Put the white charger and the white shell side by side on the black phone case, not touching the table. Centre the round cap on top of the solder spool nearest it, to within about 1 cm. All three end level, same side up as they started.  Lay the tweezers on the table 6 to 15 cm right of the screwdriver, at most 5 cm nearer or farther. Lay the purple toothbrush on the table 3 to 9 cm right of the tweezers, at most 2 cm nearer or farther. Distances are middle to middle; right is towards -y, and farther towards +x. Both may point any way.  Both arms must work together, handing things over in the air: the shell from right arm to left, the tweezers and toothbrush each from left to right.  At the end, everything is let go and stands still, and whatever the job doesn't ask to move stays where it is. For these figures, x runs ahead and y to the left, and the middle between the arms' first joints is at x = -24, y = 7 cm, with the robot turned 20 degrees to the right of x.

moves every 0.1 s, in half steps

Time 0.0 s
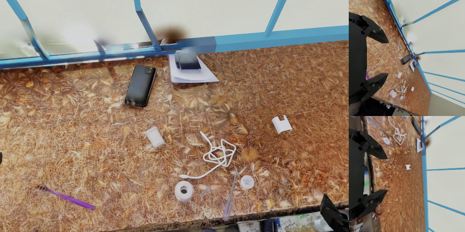C563 R606659282501561579600498500103e566644167 L410622301549558565580499441104e398632201

R497504510500498500469 L512508504500502500486
R494508521500496500469 L523516506499504502486
R487514551497492500474 L554536513497510503488
R481520575496490499487e558506552 L576552520496512505495
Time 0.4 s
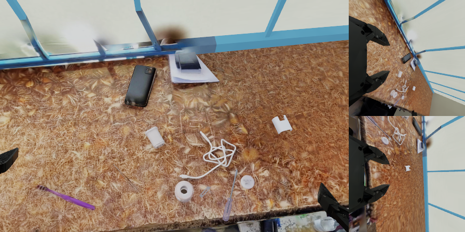C563 R604661288498562578600499504074e570645172 L416627303550560563578500438090e399633201

R473524597496486499500 L604570525495518503500
R469530606494482501500 L615578529493520505500
R468530613496482502500 L622582527493520505500
R468528613496484502500 L622580527493522505500e489502532
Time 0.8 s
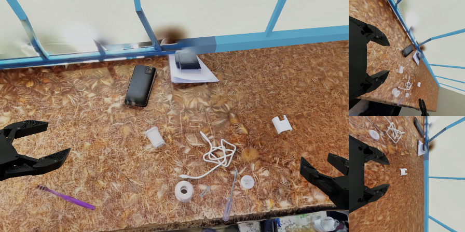C563 R598668308489565575599500515073e580646188 L438643309554564554570501429089e400636205

R471524603497484500500 L624580528493522505500e485502547
R474520592497486500500 L618582529494522508500
R483514563497490500500 L621580528495522506500
R487506541498494499500 L620578530493522505500
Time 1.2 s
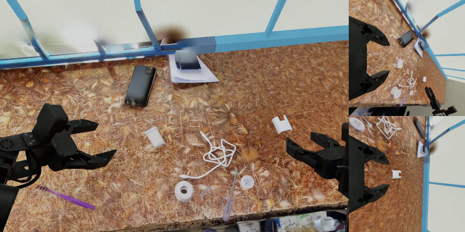C563 R594672324483567572597500523073e585645201 L462660315558569543560500420089e399637216

R496502520 L608568528493520505500
R498500509 L594558530496516505500
L565538524499510504500
L541524516500508503500
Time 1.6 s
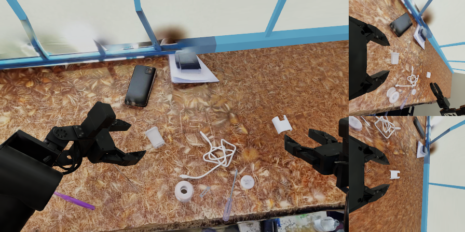C563 R593672325482567572597500524073e585644203 L478671319560572535551500414089e402639228

L518508509
L505502504
L499498504
hold
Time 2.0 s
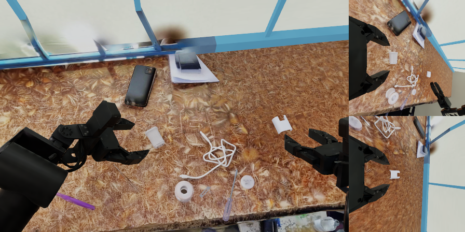C563 R594672325483567572597500523073e585644203 L479672320560572535550500414089e403639230

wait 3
R499506504 L503506503
R497512510 L506508505500502500500
R492526522 L517518511498506499500
R489534532502498501500 L524524514500508500500
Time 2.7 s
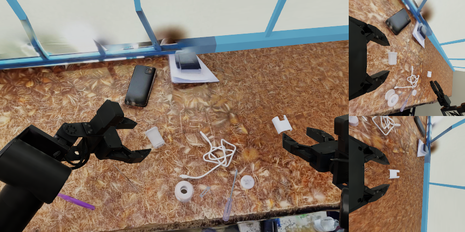C563 R593676329483567572597499524073e584645205 L481674322561572533548500412089e403639232

R487540536 L530532517
R487540536 L532534518500504500500
R487530528 L530532514
R491520521e506494515 L524526514
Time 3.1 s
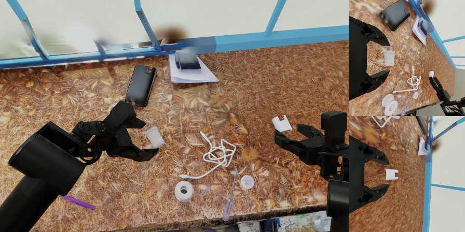C563 R591682335482567572597500524073e582645209 L487681325561573532546500411089e406641235

R497510513e511494509 L518518509
R499506504 L513512506
R497502503499500502460 L507506503
R496500502499498502460 L506502502
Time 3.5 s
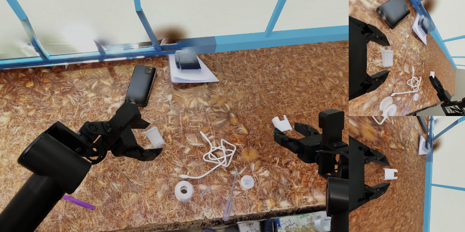C563 R591683336482567572597500524056e583644210 L489683326561573532546500411089e408641236

R497500500500498500460 L503500503501500498460
R498502499500500500460 L503500503501500498460
R498504499499500502460 L502500501500500500460
R497504497499500502460 L500500500500500500460
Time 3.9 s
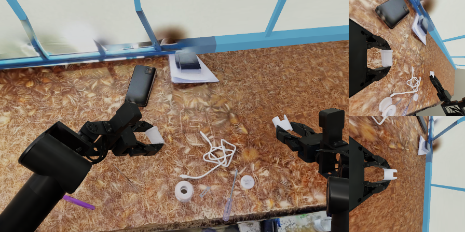C563 R591683336482567572597499524043e584644210 L489683326562572532546500411060e408642236

R497502497499500502460 L500500500500500500460
R497502497 L501500498500500500460
R497502497 L501500498500500500460
R497504497
R497504497
R497502497
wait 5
R498488499 L500486500
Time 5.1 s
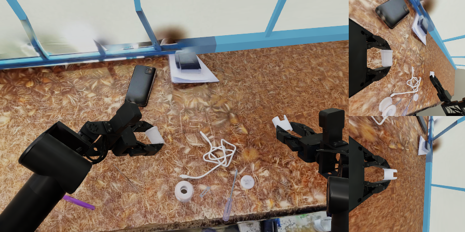C563 R591683336482567572597500524043e584644210 L489683326561572532546500411060e408641237

R498476499 L499472502
R490448502501496498490 L497452526
R479424506504490498490 L492438548501498498490
R446422510504476498490 L482442589503494500490
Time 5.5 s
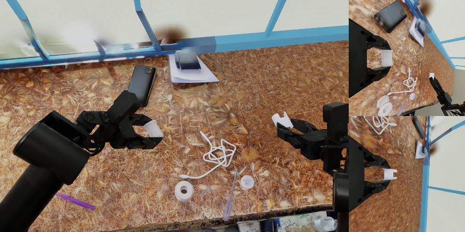C563 R587674335477567570595501530043e587642212 L488676331561573531547499412060e409640243

R420434510501464498490 L475454616503494500490
R392452510501454498490 L469466637503492500490
R382466510504448498490 L469472647504492498490
R373474508504444498490 L469478647503492500490
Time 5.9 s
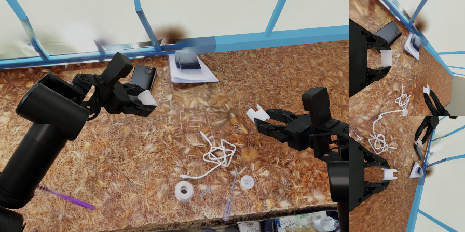C563 R564666336455567559580501560043e592637219 L482672356560573535551499414060e413634260

R373478508503446497490 L469478650503492500490
R372476509503446497490 L474480641503492500490
R372474509501444498490 L474484631501492498490
R370472511501444498490 L483496597
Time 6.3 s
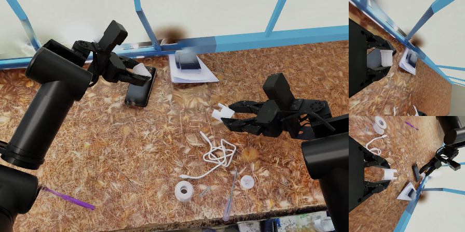C563 R537662336435567537551501586043e592631231 L476671382558572538555500416060e421625275

R370472511503446497490 L486504571
R384476509504452498490 L495510537
R399478511503456500490 L500510516
R433486510501470498490 L502504504
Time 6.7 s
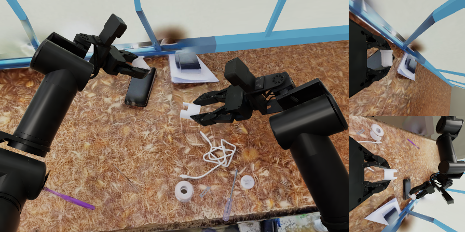C563 R515658337427566514519501598043e585624246 L475673388558572538555500417060e425621281

R456488510503482497490
R484494507501492498490 L500498503
R495496503 L500498503
R502498504 L499496502
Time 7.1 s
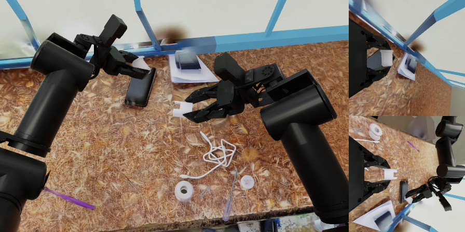C563 R511658337426567510514501599043e582622250 L475674388558572538555499417060e425621281

R500498503 L499496502
R500498503 L500496503
R500496503 L500496503
R500496503 L499496502
L499496502
L500496503
L500496503
L499498502
L499496502
L497496503
L500496503
L500500503
L500504500
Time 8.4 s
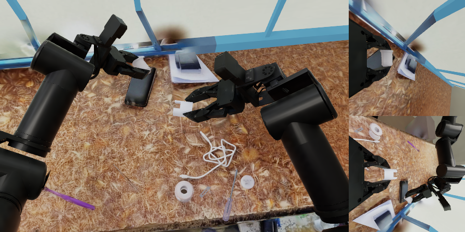C563 R511657338426567510514501599043e582622250 L475674388558572538555500417060e425621280

L500514500
L501522498
L501526498
L501524498
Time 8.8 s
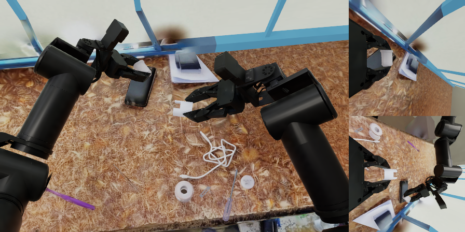C563 R511657338426567510514501599043e582622250 L476678388558572538555500417060e426622280

L500518500
L500512500
L499506502
L499504502
